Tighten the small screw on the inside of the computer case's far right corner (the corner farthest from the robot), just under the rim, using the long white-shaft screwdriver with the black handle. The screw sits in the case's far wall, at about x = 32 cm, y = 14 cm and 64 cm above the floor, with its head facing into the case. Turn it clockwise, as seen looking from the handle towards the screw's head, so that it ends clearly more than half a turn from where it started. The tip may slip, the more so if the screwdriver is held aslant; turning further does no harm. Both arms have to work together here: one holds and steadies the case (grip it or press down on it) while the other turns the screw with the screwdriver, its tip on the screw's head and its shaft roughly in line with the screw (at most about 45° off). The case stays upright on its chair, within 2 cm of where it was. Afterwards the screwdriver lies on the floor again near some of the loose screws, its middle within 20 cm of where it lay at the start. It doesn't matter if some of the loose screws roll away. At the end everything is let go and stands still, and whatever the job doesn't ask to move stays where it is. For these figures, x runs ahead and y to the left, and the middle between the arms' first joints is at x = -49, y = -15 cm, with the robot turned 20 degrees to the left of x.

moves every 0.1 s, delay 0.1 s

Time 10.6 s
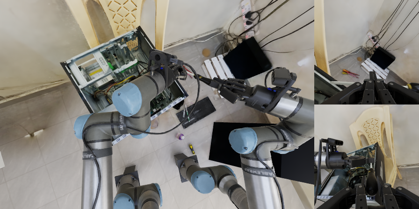C579 R560597285424542549565545561027 L537612308565546561576457451001

L497494498
L494490497
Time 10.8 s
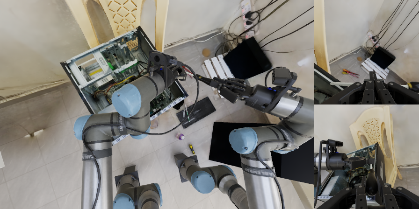C579 R560597285424542549565545561027 L536612307565546561576457451001

R495501502500502500490 L483482495501501501514
R491501503500504500490 L475477493501502502500
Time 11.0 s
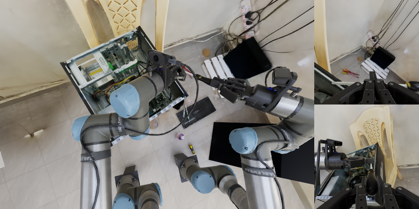C579 R559597285424542549565545561027 L535611307565546561576457451001

R479502507501507501490 L459479490502504504508
R471502509501510501490 L449484488502506506500
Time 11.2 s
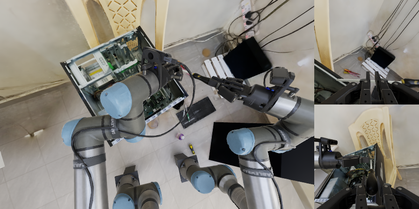C579 R557597286425542552567545559027 L530607305565547560576459450014

R458503512502514501490 L436494487502509510504
R454502514501516501490 L432500487502510512506
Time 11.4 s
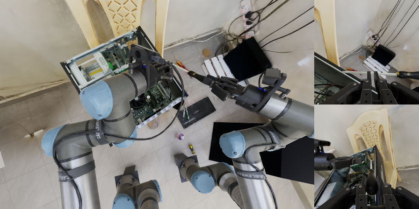C579 R552597288429541557570545555027 L520605303565549558576462446010

R450502515502517501490 L427505487502511513511
R450502516501517501490 L427506487502511512500
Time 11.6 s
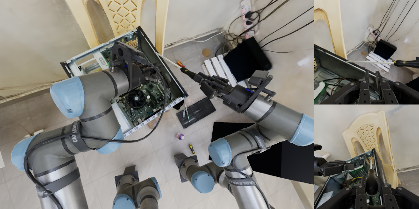C579 R543597291435540565575545548027 L507606301565554554575469441017

R454505515502515501490 L426506488502511513511
R458507516501513501490 L426509488502511513505
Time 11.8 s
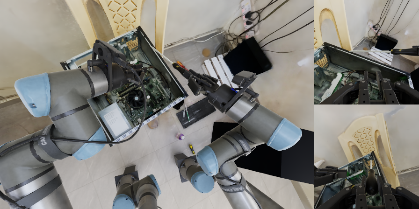C579 R534598294442539572580545540027 L494607298564558550572475436022

R467513518501509501490 L425508488502511513511
R472515518500506500490 L425508488502511513506
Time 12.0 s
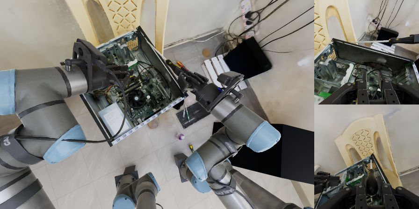C579 R527599297447538576582545534027 L481609296562563546570481431027

R483514517 L426508488502511513511
R487514515 L426509488502511513506
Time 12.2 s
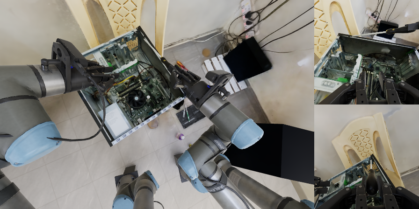C579 R522602300450538578583545532027 L467610294560568542566488426033

R493509511 L433508489502510511509
R495507508 L440507491501508510505
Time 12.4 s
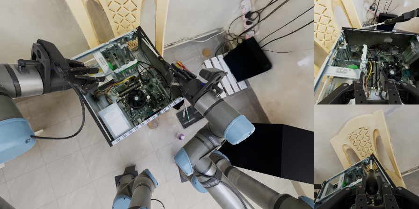C579 R520604302450538578584545531027 L454612292558572539561494421038

R498502503 L459505494501506507506
R500501502 L471503496501504506500
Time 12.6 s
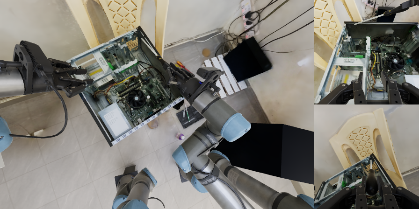C579 R519605304450538578584545531027 L444613290555575537558497418043

L487501498501502503500
L494500499
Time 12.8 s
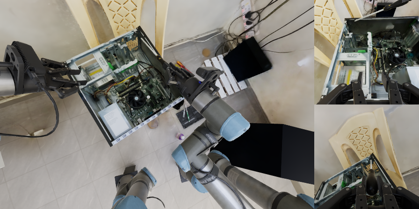C579 R519605304450538578584545531027 L440614289554576536556500417044

hold
hold
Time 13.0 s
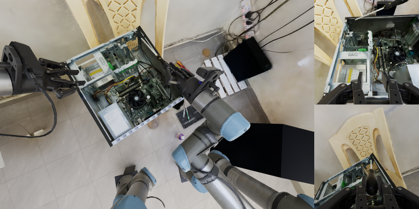C579 R520605304450538578584545531027 L439614289553577536556500417044

hold
R499501501503498496490
R498503501506495491490
R497507504515489479490 L501506501
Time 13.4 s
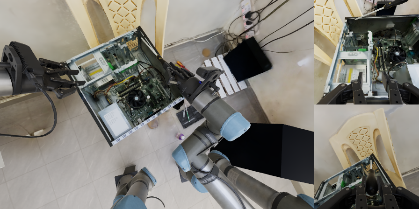C579 R519605304450537578584542533027 L439614289553577536556500417044

R496511505521484469490 L503512503
R496514508527480460490 L508526507
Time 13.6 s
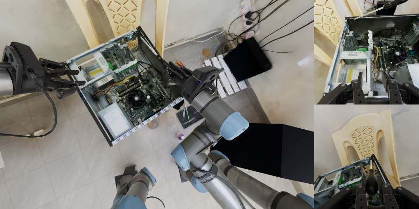C579 R519606305450537578586527543027 L439615290553577536556500417044

R496515509528478457490 L512535510500499500500
R498515511530477455490 L515539512
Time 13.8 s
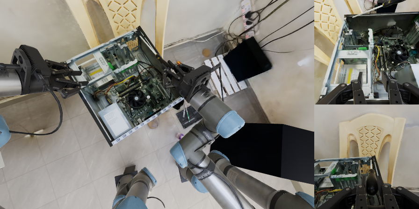C579 R518608306449536578583497556027 L440620291553577536556500417044

R499515512530476455490 L516536512
R500513512529478457490 L515526511
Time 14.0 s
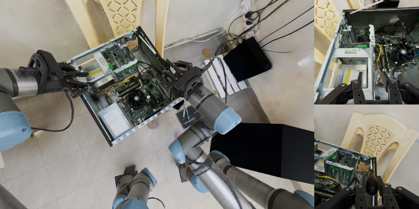C579 R518611308447536577568463563027 L443627293553577536556500417044

R500511512526480461490 L514520509
R500506509519486472490 L509510506
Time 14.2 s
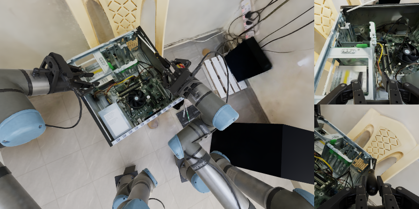C579 R518613310446536576545436562027 L445632295553577536556500417044

R501504507512490481490 L506508503
R500502503505496492490 L502503501500499499460
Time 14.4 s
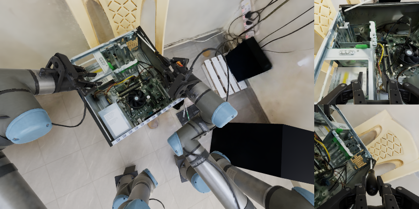C579 R518614312446537576528423557027 L447634296553577536556500417044

R500501501502498496490 L501502501500499499460
L501499500500500500460
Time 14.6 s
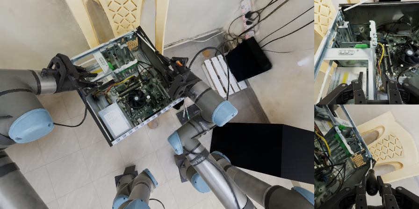C579 R518614312446537575522420555027 L447635296553577536557500418034

L500498500500500500475
L500499500500500500484
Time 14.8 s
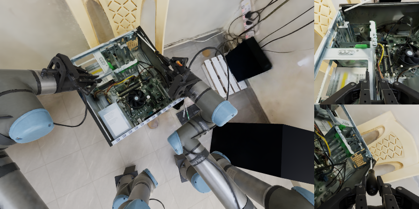C579 R518614312446537575522420555027 L447635296553577536557500418016

L500499500500500500484
L500499500500500500484
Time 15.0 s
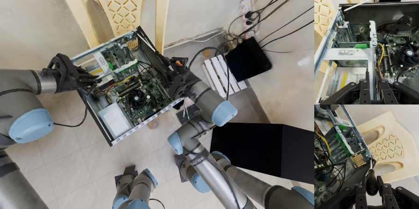C579 R518614312446537575522420555027 L447635296553577536557500418017

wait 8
R498499503
R495498505
R494498506
R496500504
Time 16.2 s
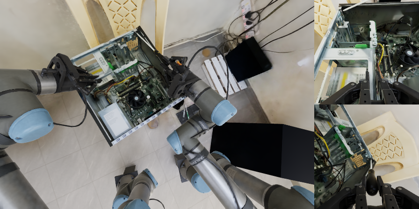C579 R517614313446537575522420555027 L447635296553577536557499418017

R497502504
R497502504
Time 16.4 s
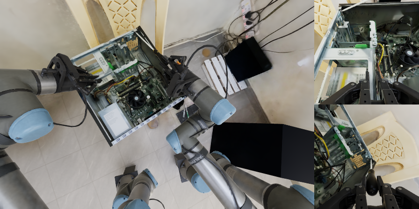C579 R516614314446537575522420556027 L447635296553577536557499418017

R498500504
R499499502
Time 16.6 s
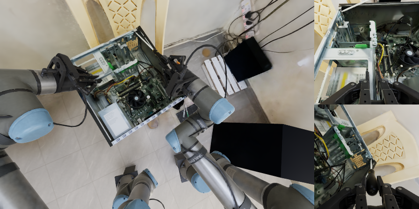C579 R516615314446537575522420556027 L447635296553577536557499418017

hold
hold
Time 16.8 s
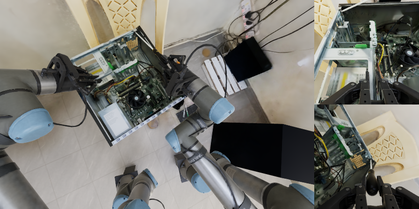C579 R516614314446537575522420555027 L447635296553577536557499418017

hold
R499500501498502504490
R499500500495504508490
R497499500487510519490
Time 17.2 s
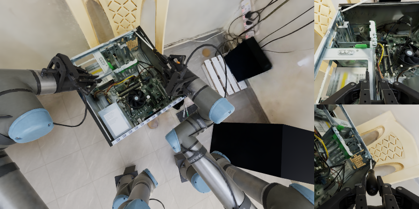C579 R516614314446537576525421556027 L447635296553577536557499418017

R496499499481514527490
R495497499473520539490
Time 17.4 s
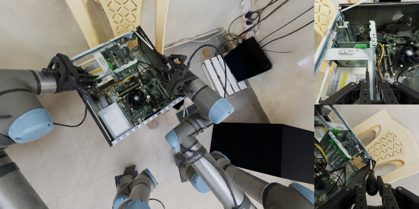C579 R515614314446537576538430561027 L447635296553577536557499418017

R495495499470523545490
R495493501466526550490
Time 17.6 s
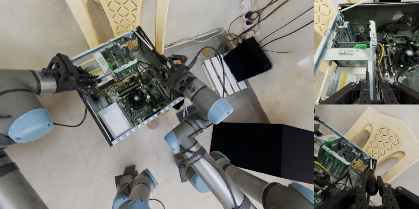C579 R514614314447537576560453564027 L447635296553577536557499418017

R496492502465526551490
R498491503465526552490
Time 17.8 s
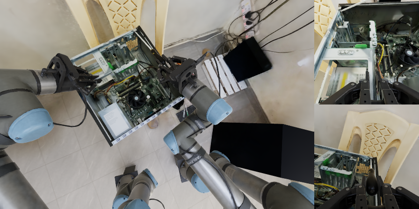C579 R513613314448537577580489559027 L447635296553577536557499418017

R499492504465526552490
R501493505465526551490
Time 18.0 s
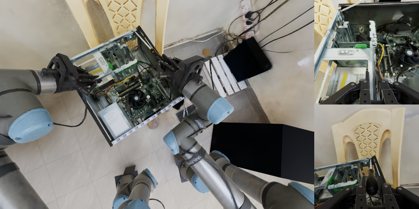C579 R513611315449537578586528543027 L447635296553577536557499418017

R502494505464526551490
R504496506464526551490
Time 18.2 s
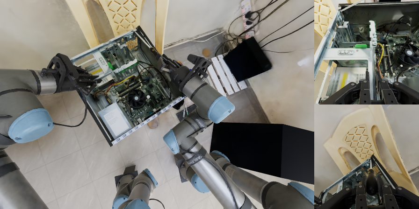C579 R513610316449538578576562520027 L447635296553577536557499418017

R505497506464527552490
R507498506464527551490
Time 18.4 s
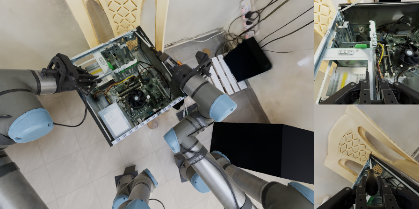C579 R514609316450539577553584492027 L447635296553577536557499418017

R507500506464527551490
R507502505465526551490
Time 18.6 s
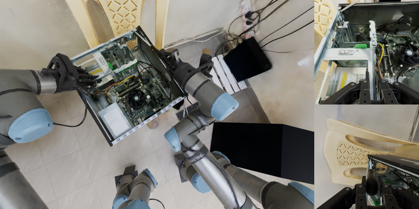C579 R515608317450541577520591465027 L447635296553577536557499418017

R507503505465527552490
R506505503465527552490
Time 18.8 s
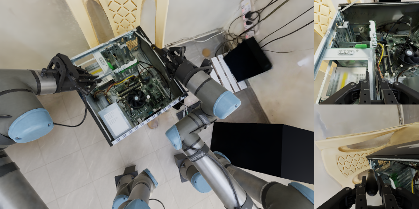C579 R516609318449541576484582445027 L447635296553577536557499418017

R507506503464526552490
R505508501465526551490
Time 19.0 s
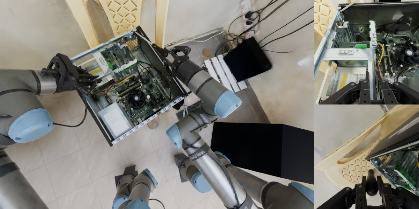C579 R517609319449541575450557435027 L447635296553577536557499418017

R505508500464526551490
R503509498464526551490
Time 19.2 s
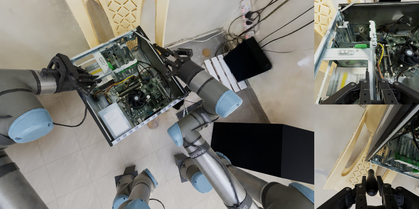C579 R518610319447541574426522436027 L447635296553577536557499418017

R502509498464526552490
R500508497465527551490
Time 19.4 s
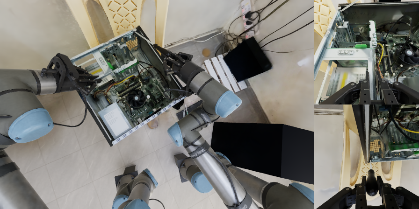C579 R519612318446541574416482449027 L447635296553577536557499418017

R499507496465527551490
R497507495465526550490
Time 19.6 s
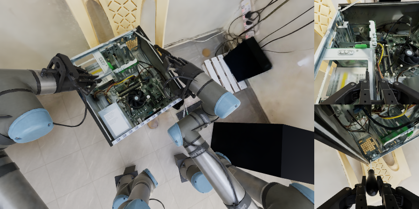C579 R519613318446540574421446471027 L447635296553577536557499418017

R496506495465525551490
R495504496470522543490
